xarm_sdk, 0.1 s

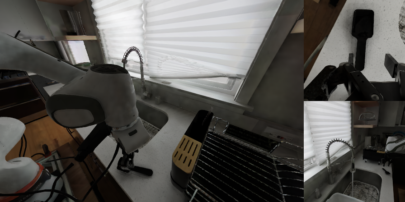R 319 -299 90, 2 -1 -100, 85 53 1, 50. Camera 209 -497 479, 64 57 -52, 66 -75 -2
arm.set_servo_cartesian([319.2, -298.8, 90.4, 179.2, 1.4, 122.2])
arm.set_gripper_position(504)

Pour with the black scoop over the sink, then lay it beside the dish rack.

arm.set_servo_cartesian([319.7, -306.4, 90.2, 180.0, 0.0, 122.7])
arm.set_gripper_position(503)
